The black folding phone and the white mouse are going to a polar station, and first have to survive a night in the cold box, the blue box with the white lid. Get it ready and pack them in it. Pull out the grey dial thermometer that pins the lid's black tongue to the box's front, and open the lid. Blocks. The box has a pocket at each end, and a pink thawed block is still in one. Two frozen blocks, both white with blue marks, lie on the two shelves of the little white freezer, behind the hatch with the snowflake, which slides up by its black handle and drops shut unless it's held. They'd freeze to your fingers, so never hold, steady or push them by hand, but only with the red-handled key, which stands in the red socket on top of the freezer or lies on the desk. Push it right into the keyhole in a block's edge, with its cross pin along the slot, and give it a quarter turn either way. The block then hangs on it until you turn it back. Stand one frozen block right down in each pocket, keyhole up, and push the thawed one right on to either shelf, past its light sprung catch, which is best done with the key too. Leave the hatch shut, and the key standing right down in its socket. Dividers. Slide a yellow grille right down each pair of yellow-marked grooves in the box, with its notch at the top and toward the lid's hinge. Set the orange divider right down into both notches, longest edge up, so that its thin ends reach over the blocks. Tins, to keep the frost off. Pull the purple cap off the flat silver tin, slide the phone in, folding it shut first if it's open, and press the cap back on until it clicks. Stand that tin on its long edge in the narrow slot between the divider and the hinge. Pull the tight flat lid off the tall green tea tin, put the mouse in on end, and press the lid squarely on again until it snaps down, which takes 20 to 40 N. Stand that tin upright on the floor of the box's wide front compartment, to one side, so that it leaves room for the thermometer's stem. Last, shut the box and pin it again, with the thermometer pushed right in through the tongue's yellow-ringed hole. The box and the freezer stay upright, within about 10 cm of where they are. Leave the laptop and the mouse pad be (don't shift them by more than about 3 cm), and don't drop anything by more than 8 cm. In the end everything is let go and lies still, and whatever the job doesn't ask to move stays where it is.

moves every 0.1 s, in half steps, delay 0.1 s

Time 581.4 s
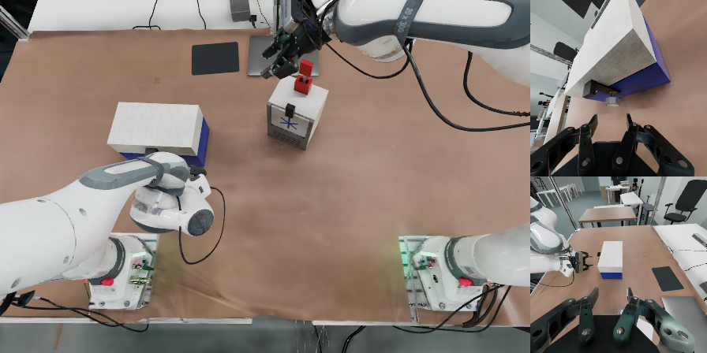C572 R495639367429570500503503600059e621571281 L406710317442562553571570496057e398568238

L498504494
L501504496
L503504497
L503504497
L503504497
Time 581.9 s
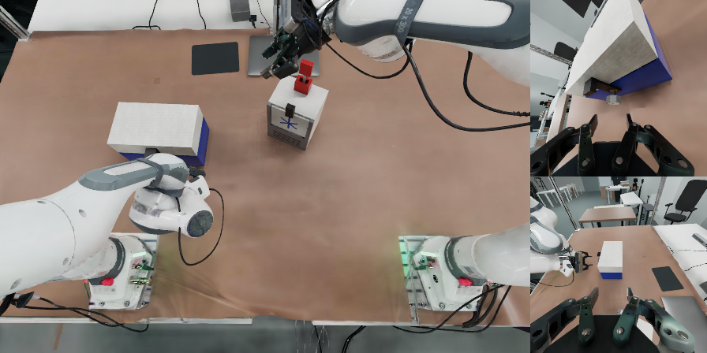C572 R495639367429570500503503600059e621571281 L406711316441562552571571495057e397568238

L504502499
hold
L503500503
L503498503
L503498503
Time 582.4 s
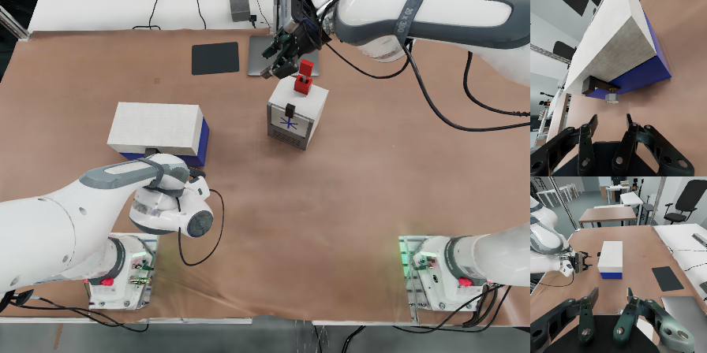C572 R495639367429570500503503600059e621571281 L406711315441563551571571495057e397567239

L503498503
L503498503
hold
hold
hold
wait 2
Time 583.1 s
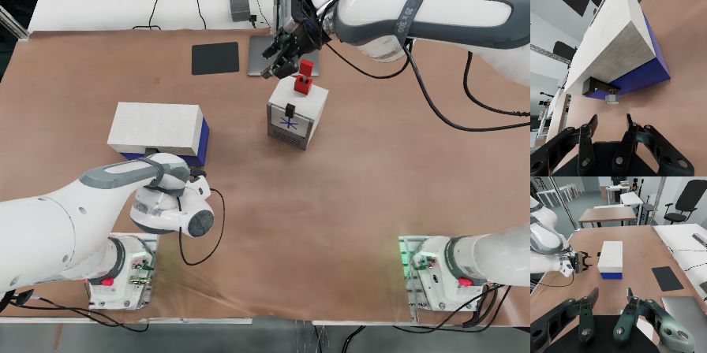C572 R495639367429570500503503600059e621571281 L406711316441563551571570495057e397567239

hold
hold
hold
hold
hold
